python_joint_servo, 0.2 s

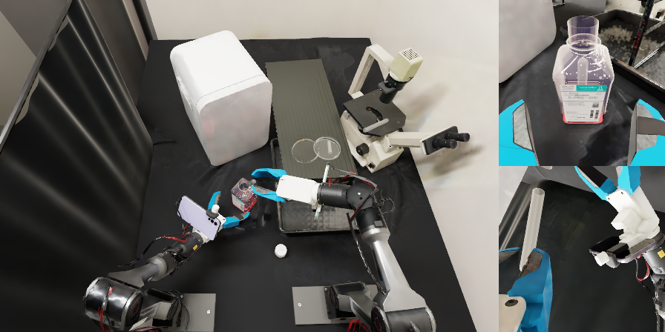R joints 5 66 -57 62 61 -144, 293 -16 301, 38 82 -44, -92 26 -30, 12. L joints -17 78 -8 27 -43 124, 321 55 89, 70 -58 -41, -64 -77 -1, 120. Camera -93 9 1052, 51 -1 -86, -4 -100 -1
right.servo_j([0.086, 1.154, -0.988, 1.087, 1.064, -2.520])
right.gripper.move(0.012)
left.servo_j([-0.301, 1.365, -0.146, 0.473, -0.743, 2.171])
left.gripper.move(0.120)

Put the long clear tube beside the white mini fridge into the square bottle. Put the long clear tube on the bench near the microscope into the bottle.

right.gripper.move(0.007)
left.servo_j([-0.305, 1.363, -0.145, 0.466, -0.737, 2.173])
